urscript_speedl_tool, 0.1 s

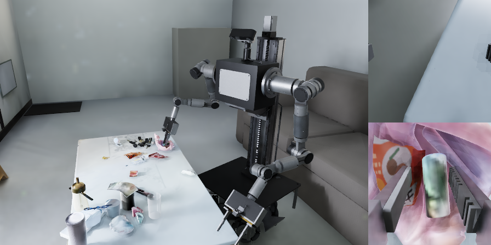R -136 821 1826, -30 94 -13, -39 0 92, 30. L 179 829 914, -58 69 -44, -63 -4 77, 92. Base. Camera 862, 0 34 94, 100 0 0

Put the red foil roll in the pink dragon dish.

speedl(in_tool([0.009, -0.019, -0.182, 0.01, 0.00, 0.04]), a=5) # right
rq_move(173) # right
speedl(in_tool([0.000, 0.000, 0.000, 0.00, 0.00, 0.00]), a=5) # left
rq_move(0) # left
set_base([0.000, 0.000, 0.00])
